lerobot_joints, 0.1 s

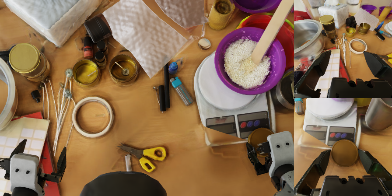R joints 9 -15 -37 -20 -9 38 60, 184 -302 13, 68 14 -72, 19 -98 -1, 69. L joints -17 114 -91 -45 -48 -51 39, 183 196 110, 85 -20 -48, -24 -97 -1, 81. Camera 105 -20 954, 21 -1 -98, -4 -100 0
{"right_j1.pos": 8.8, "right_j2.pos": -14.6, "right_j3.pos": -36.8, "right_j4.pos": -20.2, "right_j5.pos": -8.8, "right_j6.pos": 38.2, "right_j7.pos": 60.3, "right_grip.pos": 84, "left_j1.pos": -17.0, "left_j2.pos": 113.6, "left_j3.pos": -91.3, "left_j4.pos": -44.7, "left_j5.pos": -48.2, "left_j6.pos": -51.5, "left_j7.pos": 38.6, "left_grip.pos": 99}

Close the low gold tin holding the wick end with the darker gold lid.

{"right_j1.pos": 8.9, "right_j2.pos": -14.7, "right_j3.pos": -36.8, "right_j4.pos": -20.7, "right_j5.pos": -8.5, "right_j6.pos": 38.5, "right_j7.pos": 60.9, "right_grip.pos": 34, "left_j1.pos": -17.0, "left_j2.pos": 113.6, "left_j3.pos": -91.3, "left_j4.pos": -44.7, "left_j5.pos": -48.2, "left_j6.pos": -51.5, "left_j7.pos": 38.6, "left_grip.pos": 100}
